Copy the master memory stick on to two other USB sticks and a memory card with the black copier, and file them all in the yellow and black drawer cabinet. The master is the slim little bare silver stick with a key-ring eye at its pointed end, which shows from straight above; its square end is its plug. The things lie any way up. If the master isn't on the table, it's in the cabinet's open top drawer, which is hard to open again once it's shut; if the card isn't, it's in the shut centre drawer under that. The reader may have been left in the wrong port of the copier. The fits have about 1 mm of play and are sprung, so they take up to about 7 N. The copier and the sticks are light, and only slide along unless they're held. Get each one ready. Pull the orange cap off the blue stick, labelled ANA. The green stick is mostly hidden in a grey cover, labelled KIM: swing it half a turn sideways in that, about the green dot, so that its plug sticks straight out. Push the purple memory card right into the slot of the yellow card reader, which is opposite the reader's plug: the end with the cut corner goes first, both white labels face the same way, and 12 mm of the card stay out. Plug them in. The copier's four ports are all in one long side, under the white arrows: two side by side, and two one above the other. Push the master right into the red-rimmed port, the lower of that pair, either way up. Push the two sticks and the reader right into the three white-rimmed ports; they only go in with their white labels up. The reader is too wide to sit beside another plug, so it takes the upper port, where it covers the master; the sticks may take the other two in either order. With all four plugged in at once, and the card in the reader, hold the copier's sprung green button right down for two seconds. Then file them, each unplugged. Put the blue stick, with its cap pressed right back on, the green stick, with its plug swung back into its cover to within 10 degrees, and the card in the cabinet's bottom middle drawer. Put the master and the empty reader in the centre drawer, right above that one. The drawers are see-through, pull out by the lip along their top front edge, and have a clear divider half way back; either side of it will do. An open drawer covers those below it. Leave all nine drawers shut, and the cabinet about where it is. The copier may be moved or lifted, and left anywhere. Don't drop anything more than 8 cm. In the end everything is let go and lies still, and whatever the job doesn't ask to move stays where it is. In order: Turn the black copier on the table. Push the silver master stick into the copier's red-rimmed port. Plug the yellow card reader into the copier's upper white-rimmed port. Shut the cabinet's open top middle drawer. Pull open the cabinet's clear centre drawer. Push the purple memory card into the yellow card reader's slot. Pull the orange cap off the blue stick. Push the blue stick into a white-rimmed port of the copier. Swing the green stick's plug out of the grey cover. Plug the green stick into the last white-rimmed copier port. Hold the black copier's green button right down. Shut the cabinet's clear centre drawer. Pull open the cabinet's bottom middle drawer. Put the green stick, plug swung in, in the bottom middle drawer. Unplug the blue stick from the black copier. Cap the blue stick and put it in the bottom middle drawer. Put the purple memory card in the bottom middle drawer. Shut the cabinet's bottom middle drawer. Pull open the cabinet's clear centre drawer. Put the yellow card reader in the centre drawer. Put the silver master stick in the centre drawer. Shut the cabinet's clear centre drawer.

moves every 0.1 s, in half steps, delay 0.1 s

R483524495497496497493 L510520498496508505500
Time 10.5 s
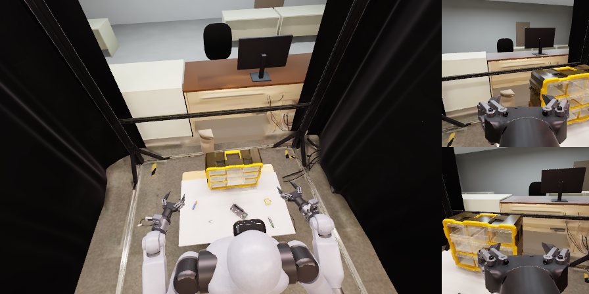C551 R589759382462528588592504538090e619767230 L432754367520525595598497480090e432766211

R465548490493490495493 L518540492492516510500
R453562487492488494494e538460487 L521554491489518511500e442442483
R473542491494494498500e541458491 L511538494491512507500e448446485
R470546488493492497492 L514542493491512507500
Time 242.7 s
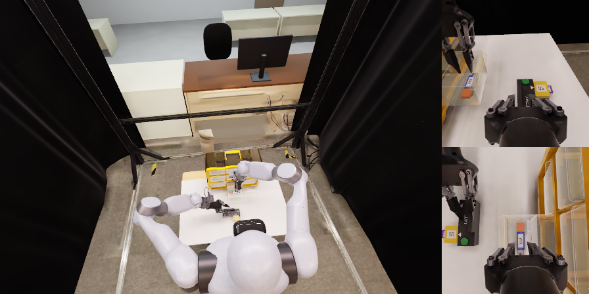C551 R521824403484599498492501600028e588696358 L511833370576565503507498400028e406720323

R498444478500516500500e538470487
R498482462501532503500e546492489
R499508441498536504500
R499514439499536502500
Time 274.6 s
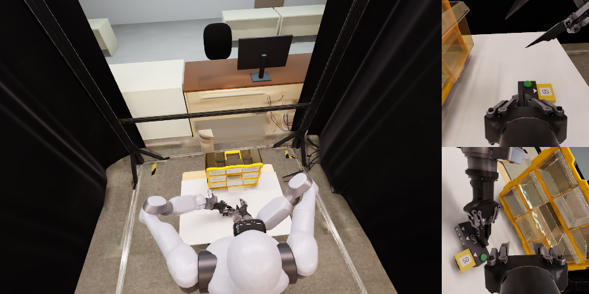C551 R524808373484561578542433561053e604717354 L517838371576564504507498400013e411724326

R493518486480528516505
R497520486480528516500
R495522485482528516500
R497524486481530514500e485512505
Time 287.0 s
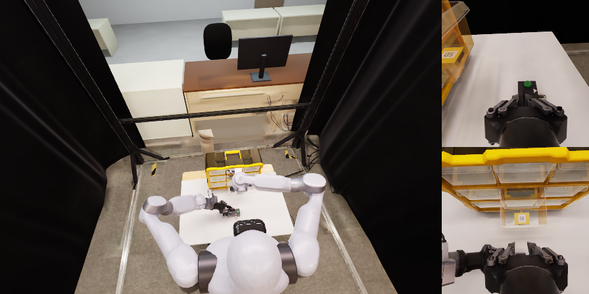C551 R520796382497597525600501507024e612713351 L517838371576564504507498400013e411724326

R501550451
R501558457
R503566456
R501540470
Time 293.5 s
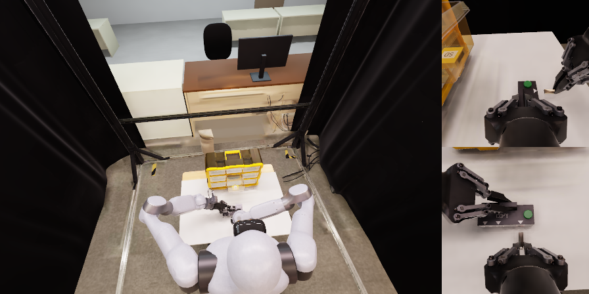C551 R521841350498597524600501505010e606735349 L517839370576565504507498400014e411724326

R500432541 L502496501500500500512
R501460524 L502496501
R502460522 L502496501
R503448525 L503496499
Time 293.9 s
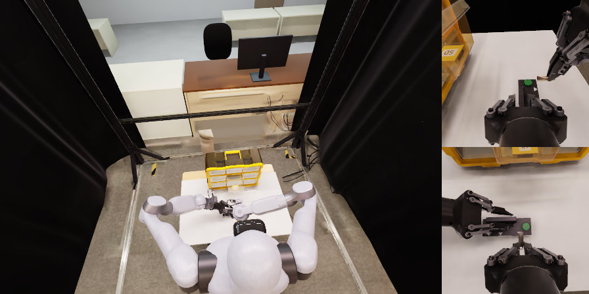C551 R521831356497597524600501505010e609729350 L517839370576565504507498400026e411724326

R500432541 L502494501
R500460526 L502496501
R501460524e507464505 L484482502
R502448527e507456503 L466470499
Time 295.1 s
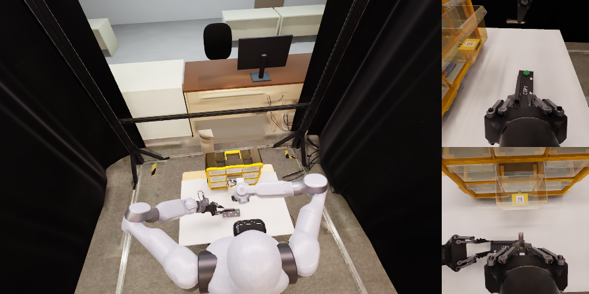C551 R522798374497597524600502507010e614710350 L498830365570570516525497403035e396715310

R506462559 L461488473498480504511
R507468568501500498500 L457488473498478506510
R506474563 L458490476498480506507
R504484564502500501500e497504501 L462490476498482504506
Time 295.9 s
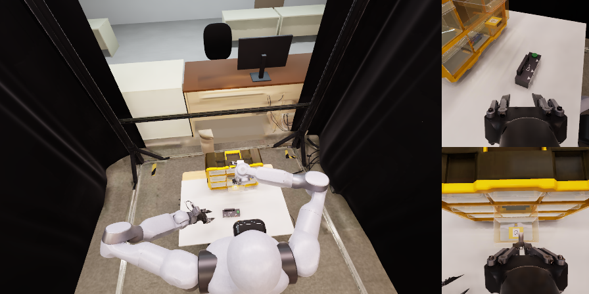C551 R523791398496597524600502509010e612707351 L481827357558575532551498414050e386711289

R508550542487502499500 L502496501e499506493
R506566516486502498500
R504550500490500498500
R504540500490502498500
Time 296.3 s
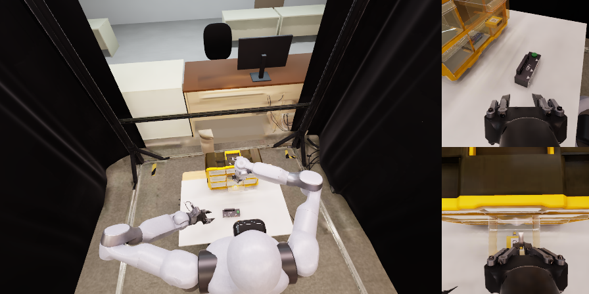C551 R524799404497598517600502509010e608711353 L481827357558575532551498414050e385711287

R502540501490502498500
R503546499490500498500e485532505
R504534500492500499500e491528501
R504526502
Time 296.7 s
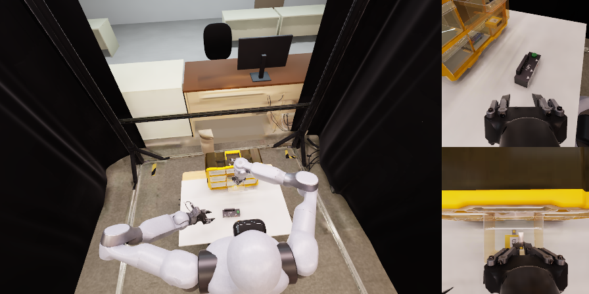C551 R524807404498599510600501509010e605715354 L481827357558575532551498414050e385711287

R501522503496500498500
R500522500
R502520501496502498500
R504518500
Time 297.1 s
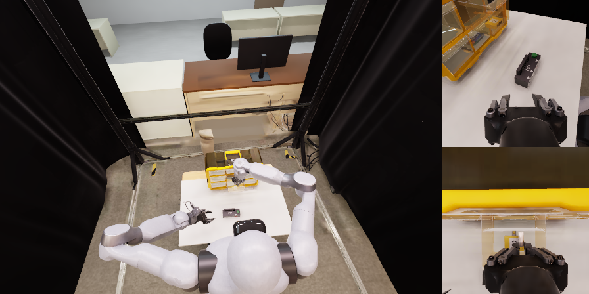C551 R524810404498600509600501509010e603717354 L481827357558575532551498414050e385711287

R504518500
R503520499
R503518499
R503510499
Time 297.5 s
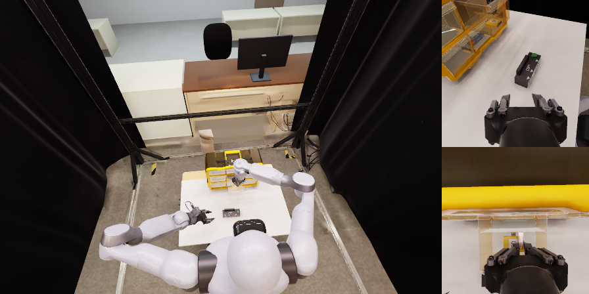C551 R524813404498600508600501509010e603718354 L481827357558575532551498414050e385711287

R504506502
R504504502
R502504501
R502504501
R502504501
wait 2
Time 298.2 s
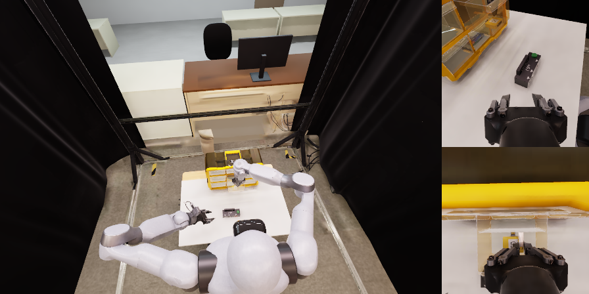C551 R524813404499600508600501508010e603719354 L481827357558575532551498414050e385711287

hold
R500500500499500502509
R500500500499500502509
R502498501500500500507
hold
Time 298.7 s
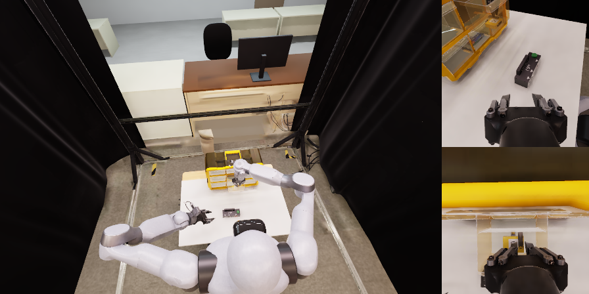C551 R524814404498600507600501509018e603718354 L481827357558575532551498414050e385711287

R500458500508500501500
R499418502514500502500
R494394504521498502500
R492398499524498504500
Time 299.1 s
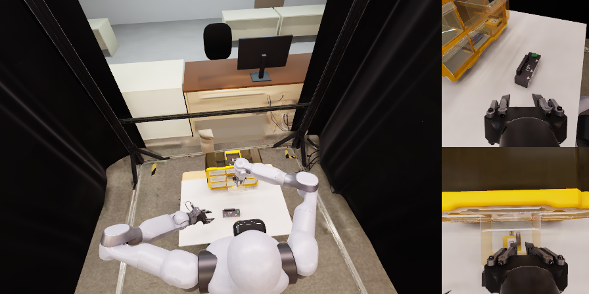C551 R525801405498599516600501508018e607714353 L481827357558575532551498414050e385711287

R496430494524486499500e529476488
R496460488523476492500
R497486481522472488500
R497494481521470487500
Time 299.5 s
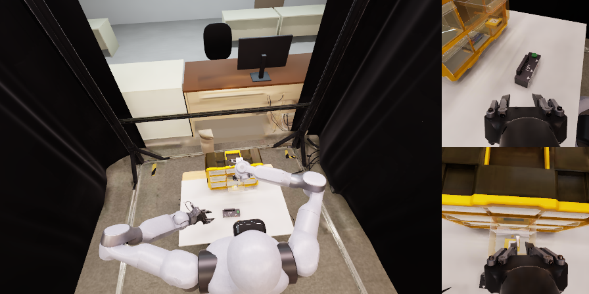C551 R525792405499595531598496518018e611709352 L481827357558575532551498414050e385711287

R498500480519470486500e503466499
R499500482521470485500e500458500
R502498484522468483500
R500502478520468484500
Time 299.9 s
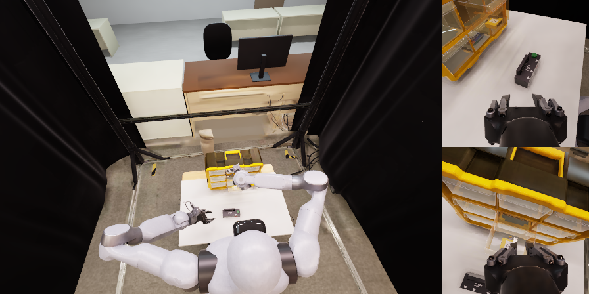C551 R525791403500589546591481536018e612705351 L481827357558575532551498414050e385711287

R500500480520468484496
R498500478520468484500e498464499
R498500478520470484495e494456500
R501500483521470485500
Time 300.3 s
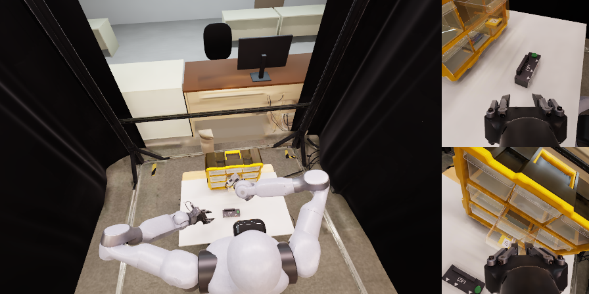C551 R525791400498580560577463552014e613701351 L481827357558575532551498414050e385711287

R500502480520468484500
R503504477520470484500e496472498
R500502478520470484500e489464500
R500502478520468484500
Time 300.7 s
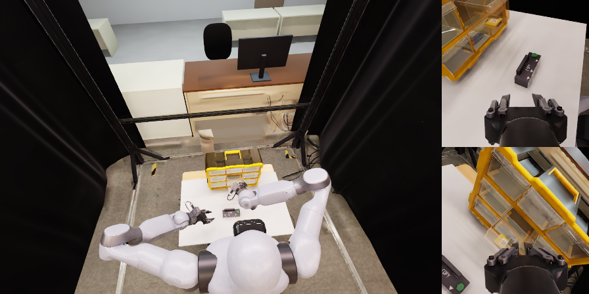C551 R525790398492571570562448559013e612697351 L481827357558575532551498414050e385711287

R501502481520470484500
R504506480518470484500e486470503
R502506479520470484495e477464503
R501504481520470482495
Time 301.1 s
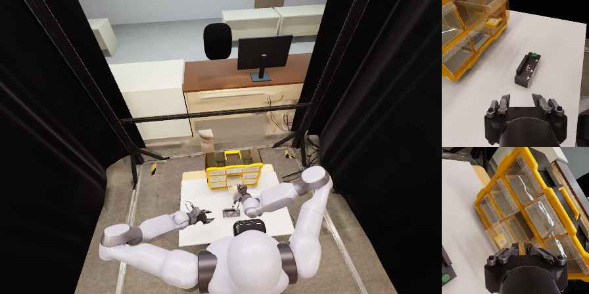C551 R524790395482559578539432561011e610692351 L481827357558575532551498414050e385711287

R504510480520470482500
R503508482520470484500
R506514481518472484500e468478509
R503514482520472484500e458476513
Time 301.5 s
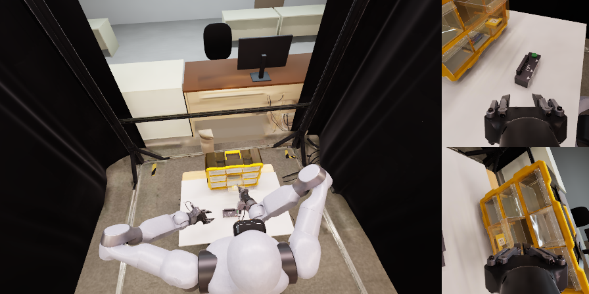C551 R524791392472551581521421557006e607689352 L481827357558575532551498414050e385711287

R502516484522470483495
R507522483520470482495
R506534485520472484500
R508544486520472484500
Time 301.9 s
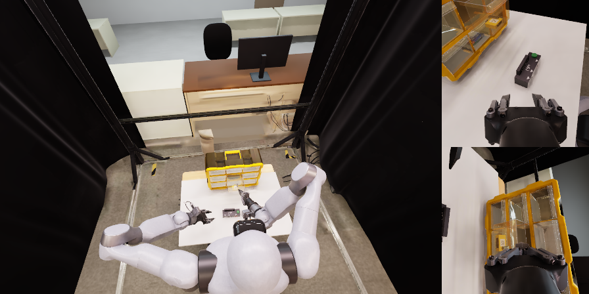C551 R523794389459541581500411546000e600688354 L481827357558575532551498414050e385711287

R507554488517476485500
R508552492514482486500
R504546495511484489500
R503534497508488492500e503532503
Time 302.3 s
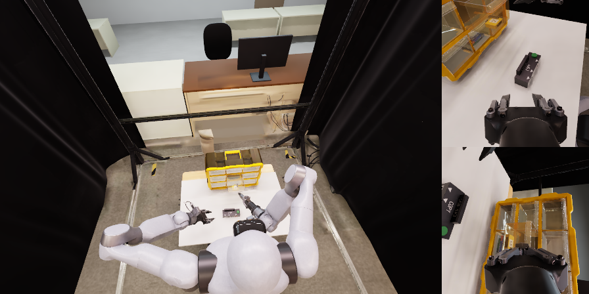C551 R524804387448536578484407533000e594695357 L481827357558575532551498414050e385711287

R503520508504494495500e513518499
R502510516
R498502521
R498502516
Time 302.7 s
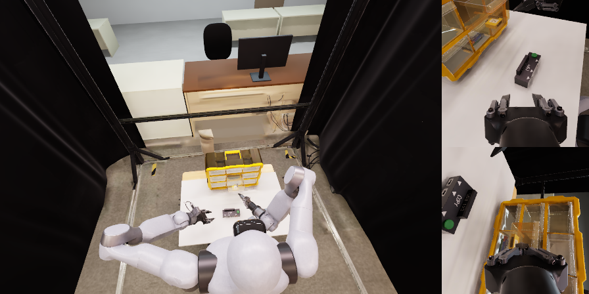C551 R524806388447536577481407531000e594698357 L481827357558575532551498414050e385711287

R496502516503498499500
R496502516
R498502516e507502499
R500502511e510502498
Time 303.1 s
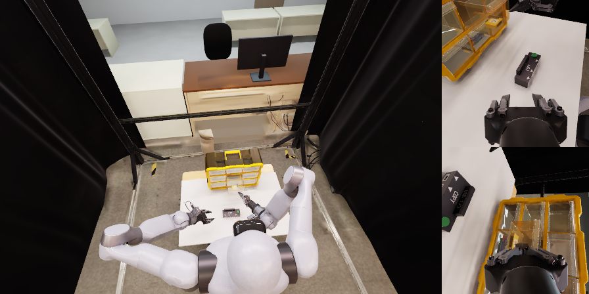C551 R523807391446535577481406530000e594698358 L481827357558575532551498414050e385711287

R501500507
hold
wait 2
R499500513
R497500527
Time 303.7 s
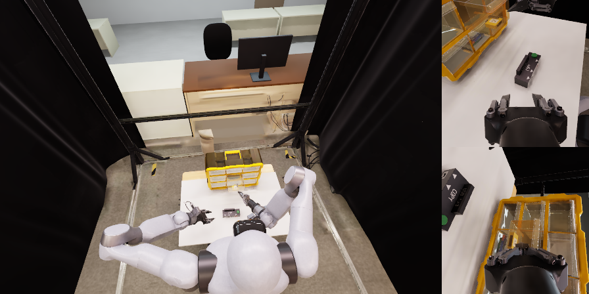C551 R523807393447535577481406530000e595698357 L481827357558575532551498414050e385711287

R495496537
R493494538
R491494553
R491494570
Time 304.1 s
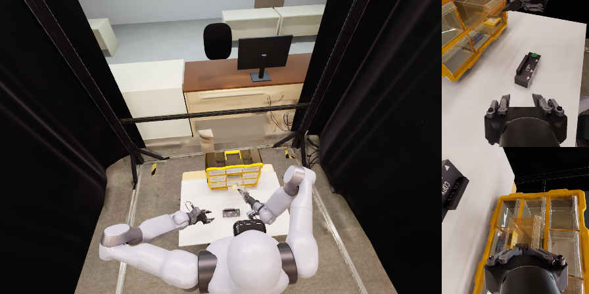C551 R523808399447536576481407531000e594697357 L481827357558575532551498414050e385711287

R492490577e510494498
R494490567e515500495
R497490553
R496494542
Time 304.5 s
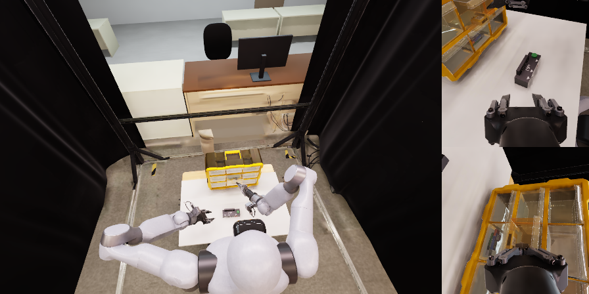C551 R521808411446536576481407530000e595696357 L481827357558575532551498414050e385711287

R496496535
R496496531
R498494525e510504498
R498494521e512504496
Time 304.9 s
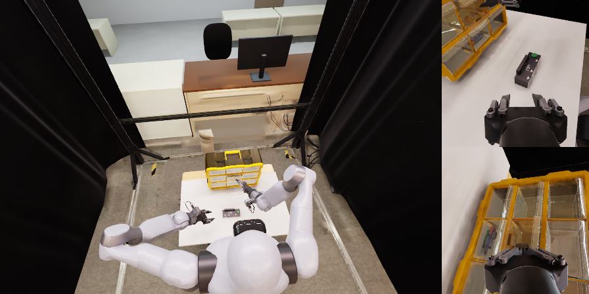C551 R521808417446536576481407530000e594696357 L481827357558575532551498414050e385711287

R500496520
R499498517
R499498513
R497500512
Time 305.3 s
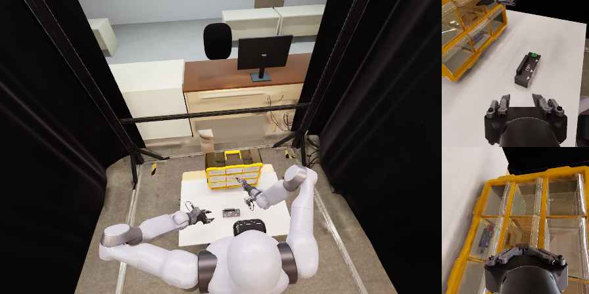C551 R521807421447535577481406530000e595696357 L481827357558575532551498414050e385711287

R496500514
R498498510
R498498504
R498498504
